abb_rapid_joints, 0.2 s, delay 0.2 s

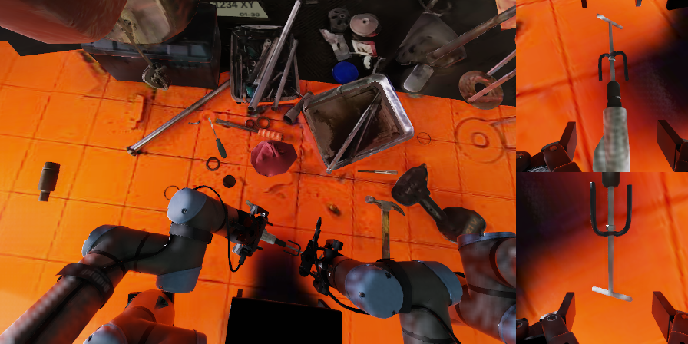R joints -1 -95 -127 -48 90 24, 140 -53 71, -1 -1 -100, 90 -44 0, 68. L joints -104 -88 -142 -49 51 104, 223 112 80, -28 -58 -77, -90 43 0, 72. Camera 263 151 755, 23 -4 -97, -5 -100 3
T_ROB_R: MoveAbsJ [-1.2,-95.0,-127.1,-48.2,90.3,23.8], vmax, fine, tool0;
T_ROB_R: g_MoveTo 68.4;
T_ROB_L: MoveAbsJ [-103.8,-88.5,-141.9,-49.2,50.9,104.3], vmax, fine, tool0;
T_ROB_L: g_MoveTo 71.6;

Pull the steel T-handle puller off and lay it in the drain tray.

T_ROB_R: MoveAbsJ [-1.4,-99.0,-127.9,-42.9,89.8,23.7], vmax, fine, tool0;
T_ROB_R: g_MoveTo 29.7;
T_ROB_L: MoveAbsJ [-105.5,-91.8,-143.3,-43.1,50.7,102.2], vmax, fine, tool0;
T_ROB_L: g_MoveTo 50.2;
